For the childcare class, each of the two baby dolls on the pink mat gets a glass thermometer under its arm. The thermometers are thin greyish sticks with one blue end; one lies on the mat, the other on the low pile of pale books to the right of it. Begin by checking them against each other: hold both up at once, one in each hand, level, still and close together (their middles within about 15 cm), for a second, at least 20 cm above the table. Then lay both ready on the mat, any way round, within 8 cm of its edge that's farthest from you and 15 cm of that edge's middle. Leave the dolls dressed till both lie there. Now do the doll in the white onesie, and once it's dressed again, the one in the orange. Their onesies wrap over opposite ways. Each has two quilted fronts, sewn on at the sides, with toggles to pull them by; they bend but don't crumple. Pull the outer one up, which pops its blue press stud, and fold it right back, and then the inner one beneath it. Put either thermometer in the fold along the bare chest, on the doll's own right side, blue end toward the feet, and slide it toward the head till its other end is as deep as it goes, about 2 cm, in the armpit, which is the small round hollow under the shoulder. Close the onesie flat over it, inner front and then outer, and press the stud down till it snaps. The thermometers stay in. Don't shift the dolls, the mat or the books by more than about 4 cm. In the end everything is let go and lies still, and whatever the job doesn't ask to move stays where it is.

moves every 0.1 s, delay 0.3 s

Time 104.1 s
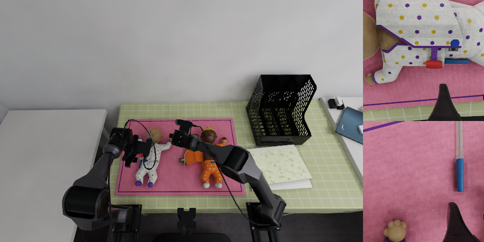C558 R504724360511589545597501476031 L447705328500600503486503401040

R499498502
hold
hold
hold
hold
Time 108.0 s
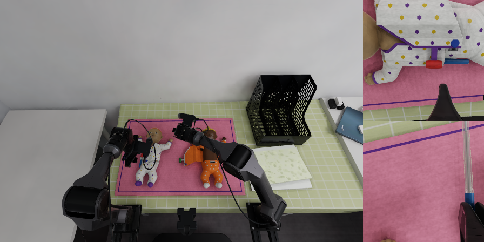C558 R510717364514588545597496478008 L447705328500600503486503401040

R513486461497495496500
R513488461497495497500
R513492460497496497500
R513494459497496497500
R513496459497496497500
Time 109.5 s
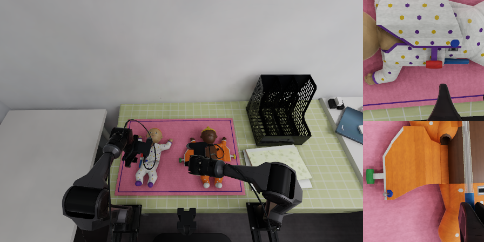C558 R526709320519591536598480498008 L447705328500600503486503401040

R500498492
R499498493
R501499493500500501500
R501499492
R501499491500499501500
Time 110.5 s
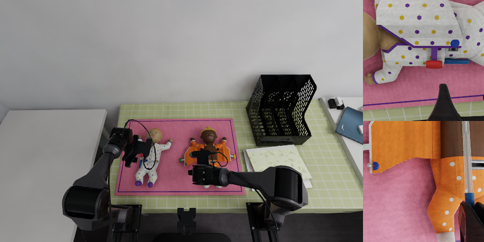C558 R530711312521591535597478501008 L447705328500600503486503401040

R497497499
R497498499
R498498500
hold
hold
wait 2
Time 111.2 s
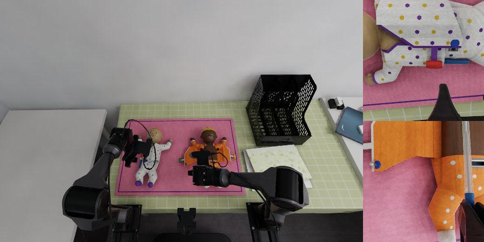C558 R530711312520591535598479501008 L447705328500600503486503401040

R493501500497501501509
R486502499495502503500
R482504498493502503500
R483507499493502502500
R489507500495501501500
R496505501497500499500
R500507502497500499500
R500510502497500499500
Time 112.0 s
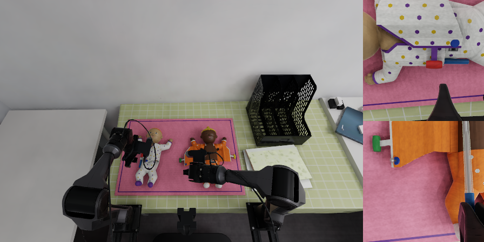C558 R523710311515595529599484499008 L447705328500600503486503401040

R501514503496500499500
R501517503495500498500
R502517502495500498500
R503516501496500498500
R502511501497500498500
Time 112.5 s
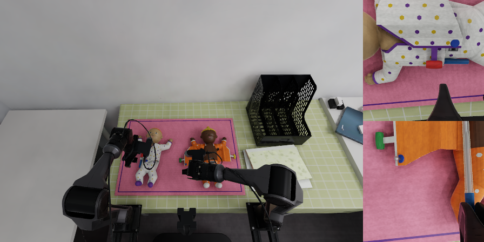C558 R522712311514596525599486499008 L447705328500600503486503401040

R503509501498500498500
R506508504498500497500
R508507508
R507506512
R505505513
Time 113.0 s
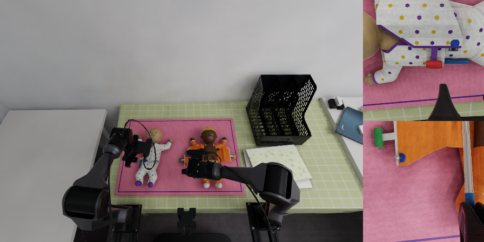C558 R522715311514597522599486500008 L447705328500600503486503401040

R503503514
R502502515
R502502511
R502503510
R502503510
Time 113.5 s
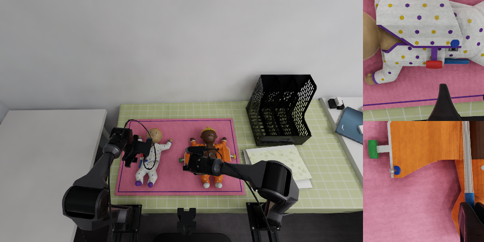C558 R523715315515597521599485499008 L447705328500600503486503401040

R502503511
R503504508
R503504508
R503504510
R503504512
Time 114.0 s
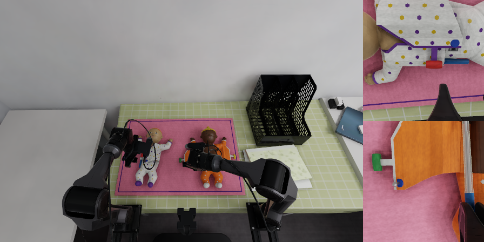C558 R523715319514597521599485500008 L447705328500600503486503401040

R504505511
R505505510
R505505510
R505505510
R505505510
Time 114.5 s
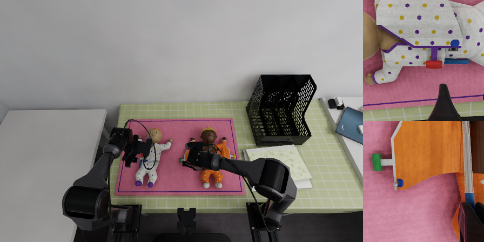C558 R522715319515597519599485500008 L447705328500600503486503401040

R505505510
R505504510
R504502509
R503501509
R502500507
R501499505
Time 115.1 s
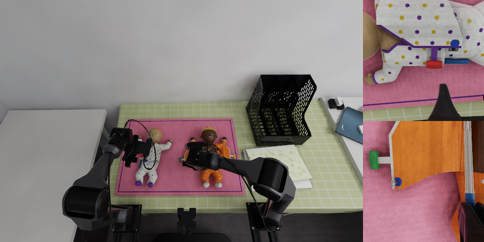C558 R523716319516597518599484500008 L447705328500600503486503401040

R501499504
R500499503
R500499502
hold
hold
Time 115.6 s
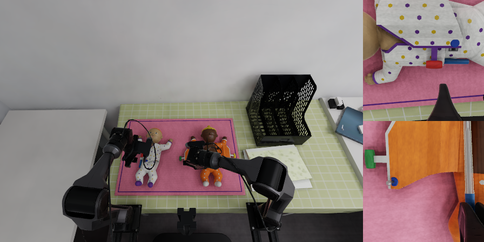C558 R524716321517597519598482500008 L447705328500600503486503401040

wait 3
R499499496
R499498491
R503492485504500499500
R509486479509500497500
R512483476510500497500
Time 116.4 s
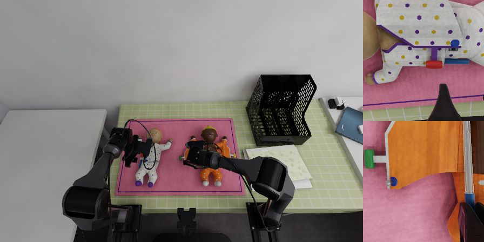C558 R524716321517597520598482500008 L447705328500600503486503401040

R512485474509500496500
R511491477504500496500
R509497481500501497500
R507500483498500497500
R506501484497500497500
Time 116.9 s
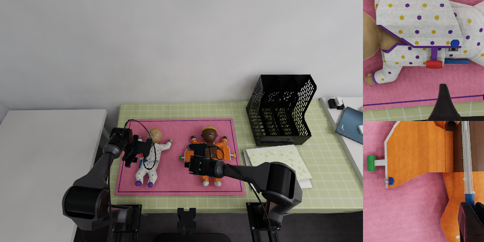C558 R526711319517592535598482497008 L447705328500600503486503401040

R505501484496500497500
R505501484496500498500
R505501486496500498500
R503501489497500499500
R501501494
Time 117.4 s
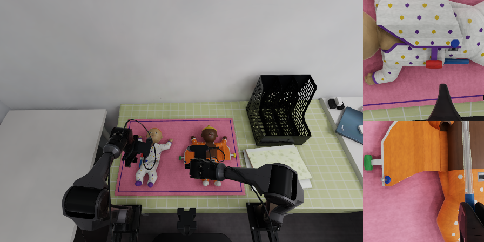C558 R527710318519591536598481496008 L447705328500600503486503401040

R500501497
hold
hold
hold
hold
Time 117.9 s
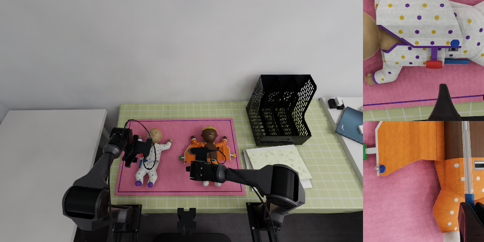C558 R528710315520592534598480496008 L447705328500600503486503401040

R495501499498500501500
R490503498496500502500
R486504497494500503500
R483505498494501504500
R487505500496501503500
R492503502
R494505504498501502500
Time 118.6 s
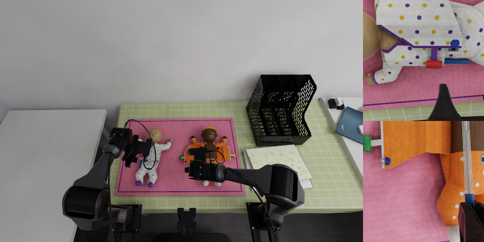C558 R525711313518594530598481498008 L447705328500600503486503401040

R494509505496501502500
R494513505494501502500
R494515505493501502500
R493514505494501502500
R493513505494501502500
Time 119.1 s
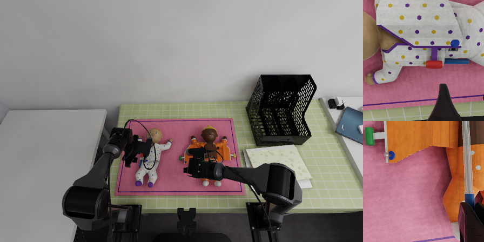C558 R524713312518595524598482498008 L447705328500600503486503401040

R493509504497501502500
R494505504
R496503508
R498503511500502502500
R498502515
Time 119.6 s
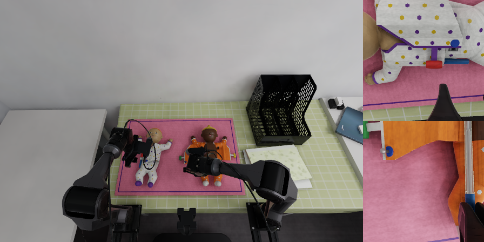C558 R524717312518597517598482499008 L447705328500600503486503401040

R497502517
R497501519
R497500519
R496500514
R496500513
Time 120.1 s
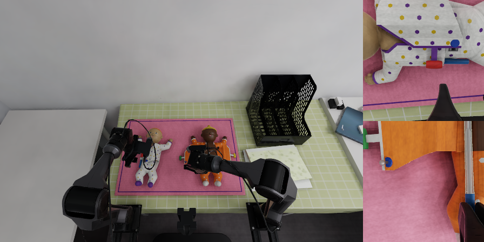C558 R525717316517597516598483498008 L447705328500600503486503401040

R497501513
R498502513
R498502510
R499502511
R498501512
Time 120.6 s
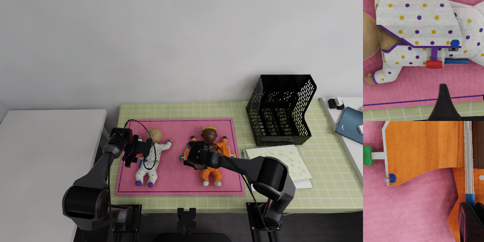C558 R524716320516597516599484498008 L447705328500600503486503401040

R498501512
R498501509
R499502506
R499502505
R499502505
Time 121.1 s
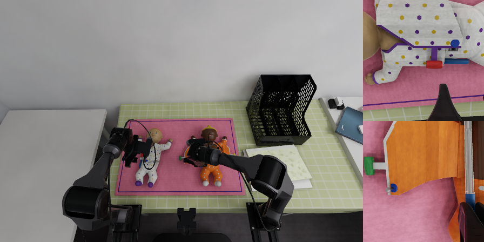C558 R524716323516597516599484498008 L447705328500600503486503401040

R499501504
R499500503
hold
hold
hold
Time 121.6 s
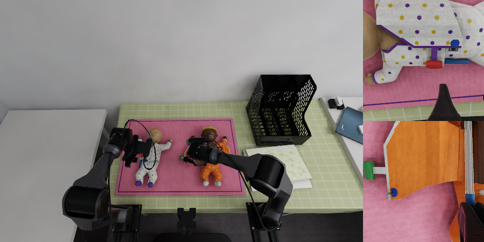C558 R524717324516597516599484497008 L447705328500600503486503401040

hold
R500502503502500499500
R500503506504499499500
R500504508505499499500
R499503506505499500500
R500505505506499500500
R502507504508498500500
R502506504507498500500
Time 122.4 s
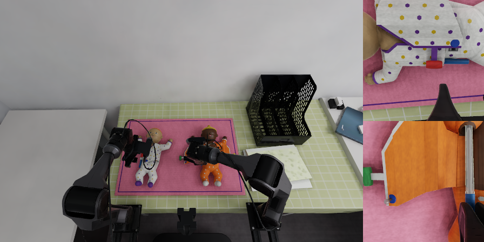C558 R524717326518597518598482497008 L447705328500600503486503401040

R501504503505498501500
R500501503503499501500
R500499504503499501500
R500499504503499501500
R500499504
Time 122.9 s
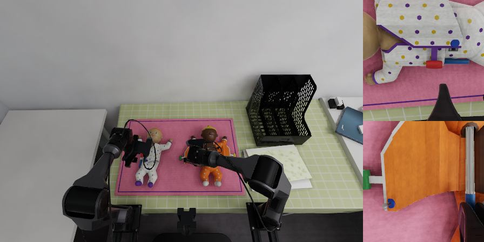C558 R525720326518595523598482497008 L447705328500600503486503401040

R500498504
R500497504
R499497503
R499497503
R499497503
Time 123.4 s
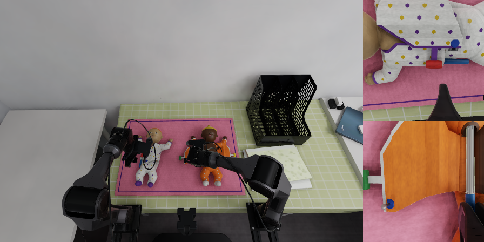C558 R525720326518595525598482498008 L447705328500600503486503401040

R499498503
R500498503
R500499502
R500499502
hold
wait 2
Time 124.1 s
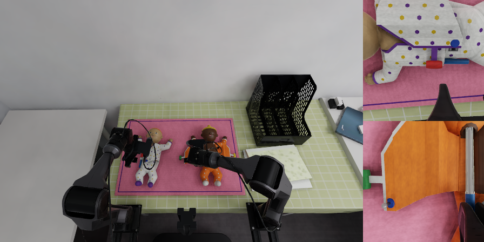C558 R525720326518595526598482498008 L447705328500600503486503401040

R500501501500500500514
R500501501500500500509
R500501498
R499502491497501499500
R499502491497501499500
R500502491497501499500
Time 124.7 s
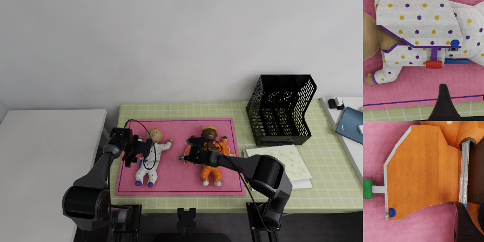C558 R525719329516594529599484498018 L447705328500600503486503401040

R499495493497499499500
R499487495498498499500
R502479498497495499500
R505474500497492499500
R512477501496486499500
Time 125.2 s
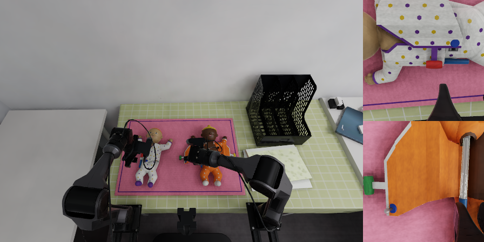C558 R524718328517595527599483498018 L447705328500600503486503401040

R519482503494481498500
R526488505493478498500
R532492504492477497500
R532496503493476498506
R530497503494476499506
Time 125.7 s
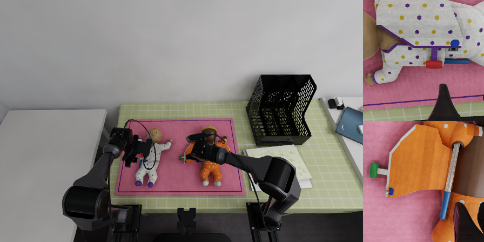C558 R527709329513596525597483516018 L447705328500600503486503401040

R528499504495475500505
R526500504495475501500
R526501505495475501500
R526502505496475501500
R526503505496475501505
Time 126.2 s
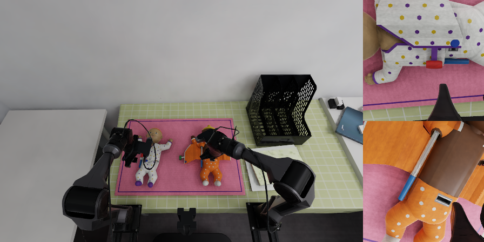C558 R540706331509598519586483548024 L447705328500600503486503401040

R526504504496475501505
R525505504496475501505
R523506504496475501500
R524508504497475502500
R525511504497475503500
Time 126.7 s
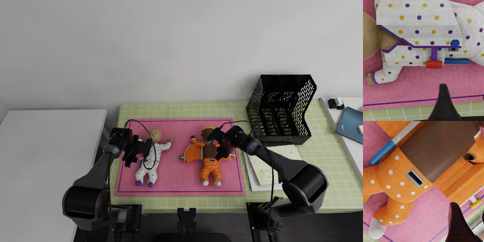C558 R552706333503599513565488575029 L447705328500600503486503401040

R524515504498475503505
R522516504498476503505
R514513503499483502500
R511515502499485502500
R510516501498487502500
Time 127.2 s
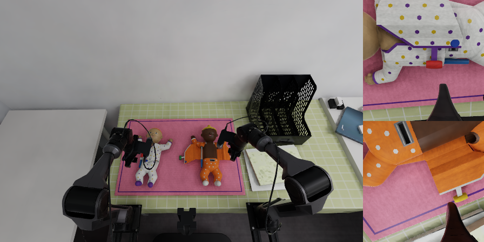C558 R562710336496600508535494593034 L447705328500600503486503401040

R511517500498488502500
R509515500498490502500
R506512499499493501500
R505511499499494501500
R506511499498494501500
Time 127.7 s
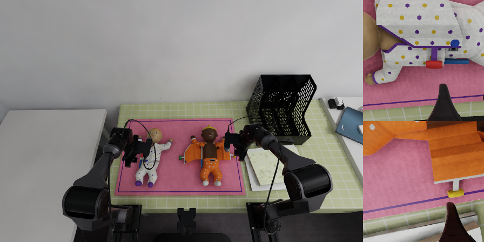C558 R567713337492600505515496599035 L447705328500600503486503401040

R507512500498494501500
R507513499498494501500
R505511499498495501500
R503509498499497501500
R501507498
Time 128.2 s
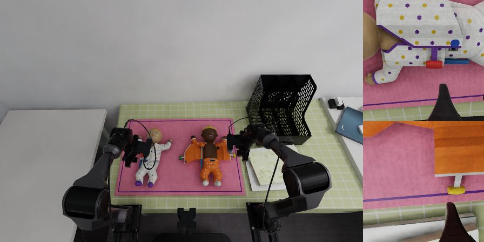C558 R569716338491599504505497600035 L447705328500600503486503401040

R501507498
R501506498
R501506498
R501505498
R501503499
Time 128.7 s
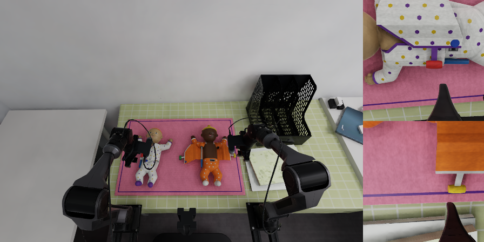C558 R570717338490599503501497600035 L447705328500600503486503401040

hold
hold
hold
hold
R498506500
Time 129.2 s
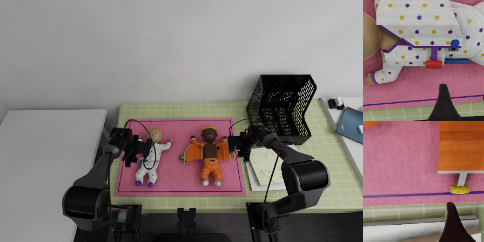C558 R570718338489599503501497600035 L447705328500600503486503401040

R495511499
R493517499499500500500
R492520499
R493519500
R495516500
R496509501
R497504500
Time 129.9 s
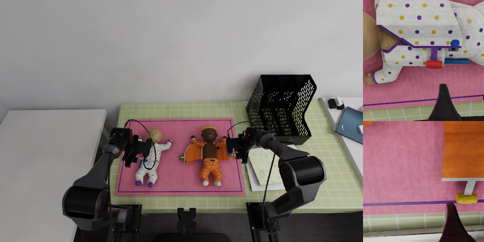C558 R569724337490599502501499600035 L447705328500600503486503401040

R497501500500500500494
R498500499500500500494
R498500499500500500489
R498500499500500500489
R498500500500500500489
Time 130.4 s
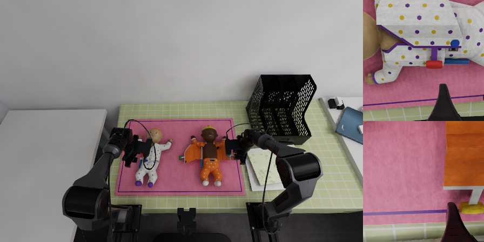C558 R569727337490599502502498600031 L447705328500600503486503401040

R499500499500500500489
R499500499500500500490
R499500499500500500494
R500500499500500500494
R499492499500500500494
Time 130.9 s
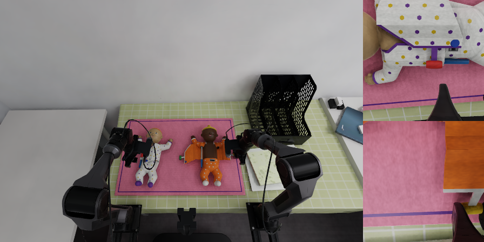C558 R568727338489599502502498600021 L447705328500600503486503401040

R498485500500500500504
R491468501
R485453501
R473449502
R464452502
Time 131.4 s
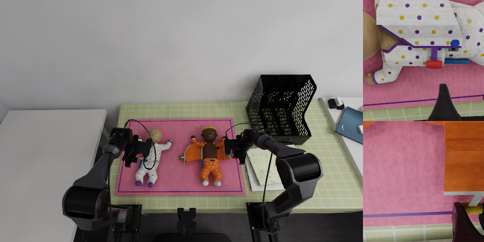C558 R567725338489599503502498600021 L447705328500600503486503401040

R459465503
R459476503
R464485503
R465498504
R464507504
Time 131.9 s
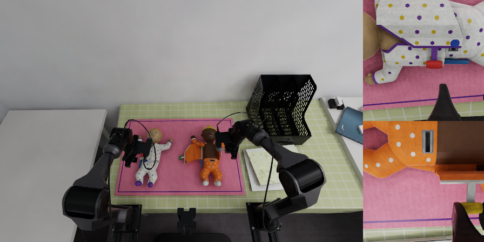C558 R553709338488599502502498600021 L447705328500600503486503401040

R468510504
R473513504
R477516504
R482516504
R486515503
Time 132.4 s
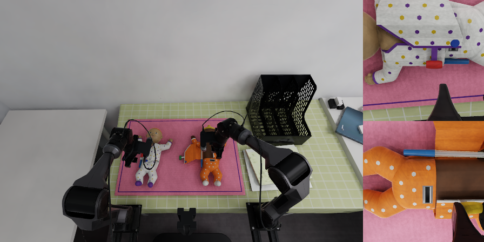C558 R538710338489599502502498600021 L447705328500600503486503401040

R492508503
R496503503
R497499502500500501516
R497499502500500501516
R498499502500500501510
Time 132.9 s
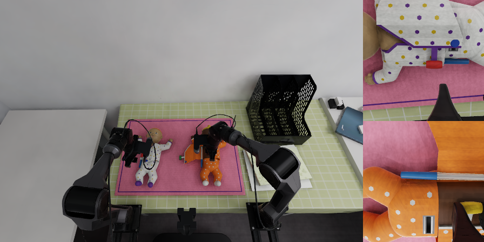C558 R533717338490600502502498600021 L447705328500600503486503401040

R498498503
R499498503
R499498503
R499491503
R499485502
R497481501
